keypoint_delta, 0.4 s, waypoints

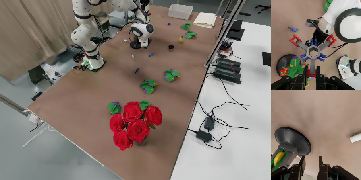R -13 767 1172, -33 77 54, -53 32 -78, 32. L 55 467 1292, -23 84 -50, -62 -52 -59, 19. Camera 866, -2 80 60, 100 3 0

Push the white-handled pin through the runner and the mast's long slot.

R456507493539572384501521400 L439521558533523524524490481
